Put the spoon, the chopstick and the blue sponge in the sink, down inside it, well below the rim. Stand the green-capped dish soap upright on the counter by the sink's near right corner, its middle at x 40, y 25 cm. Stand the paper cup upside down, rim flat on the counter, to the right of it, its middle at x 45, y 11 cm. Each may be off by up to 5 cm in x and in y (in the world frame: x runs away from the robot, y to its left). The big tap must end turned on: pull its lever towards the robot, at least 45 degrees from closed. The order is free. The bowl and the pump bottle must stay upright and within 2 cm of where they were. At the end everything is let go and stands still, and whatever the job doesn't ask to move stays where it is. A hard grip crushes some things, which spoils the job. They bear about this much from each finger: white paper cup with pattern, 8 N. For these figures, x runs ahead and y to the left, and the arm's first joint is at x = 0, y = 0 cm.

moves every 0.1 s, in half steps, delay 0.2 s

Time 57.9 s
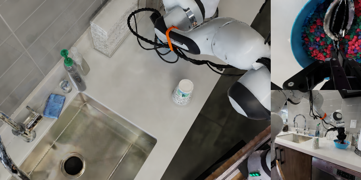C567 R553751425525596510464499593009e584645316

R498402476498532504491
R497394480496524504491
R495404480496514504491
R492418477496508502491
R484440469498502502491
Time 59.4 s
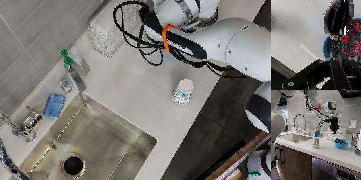C567 R538729405523597505472502596009e588636305

R450498418499486508491
R450498420499486508491
R450496418499486508491
R450496418499486508491
R450496422499488508491
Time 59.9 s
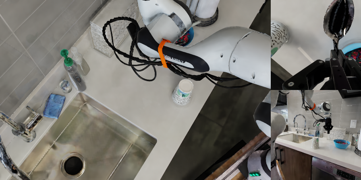C567 R526731389520598505462503592009e590633300

R450498422500488506491
R450498422500488506491
R451498424500488506491
R449498424499488508491
R449498424499486508491
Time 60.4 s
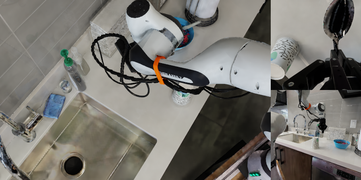C567 R515732374517598505453504588009e590631296

R449498424499488508491
R450498422497488508491
R450498422497488508491
R449498424497488508491
R450500422497488508491
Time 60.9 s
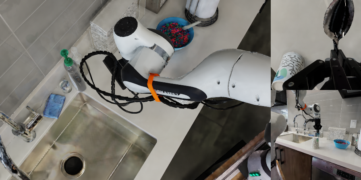C567 R505733362515599505445504583009e590631293

R448502420495488510491
R448504420495490510491
R448506420495490510491
R448508420495490508491
R448510422495490508491
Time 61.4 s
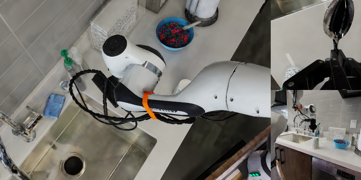C567 R495734347511599505437503577009e588631289

R448514420495490508491
R446516422495488508491
R447518424497488508491e486508497
R447518424497488508491e486510497
R447518424498490506491
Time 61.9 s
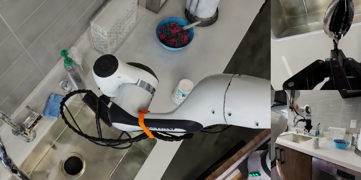C567 R486737330507600504429503570009e587632286

R451518428498490506491
R451520430498490506491
R451524430498490506491
R449528428498490506491
R449538428498490506491
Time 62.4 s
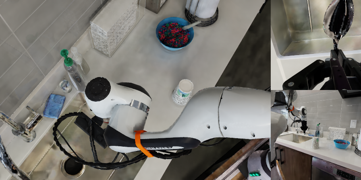C567 R479741315505600502423502563009e585634284

R451546430498490506491
R454558438496492506491
R456566445496494506491
R461574457496496506491
R464580465496496504491
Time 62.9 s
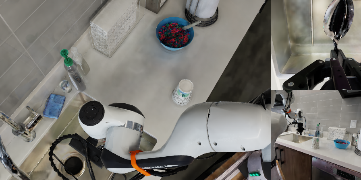C567 R473749302502600502418501557009e580637281

R470586476498496504491
R473588482
R477590488
R480590493
R482592495
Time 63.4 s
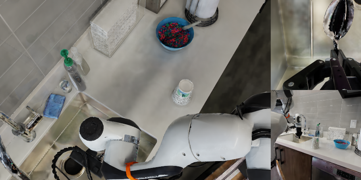C567 R470766296502600502416500555009e573644279

R482594497496500504491
R480592497494498504491
R480590499494498504491
R480584499494500504491
R478574498494500504491
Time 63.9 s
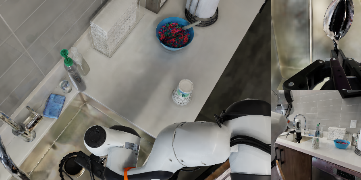C567 R471785295502600502416500554009e566653278

R478562498494500504491
R478542498494500504491
R478532498494500504491
R480526497494500504491
R482524497494498504491
